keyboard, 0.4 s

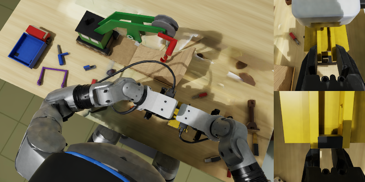R 177 675 49, -28 93 22, 40 -10 91, 18. L 107 621 70, 79 54 -28, -38 9 -92, 28. Camera 712, 0 98 21, 100 0 0

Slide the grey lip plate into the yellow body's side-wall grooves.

R> d18 r1 s7 z6 L> r1 x11
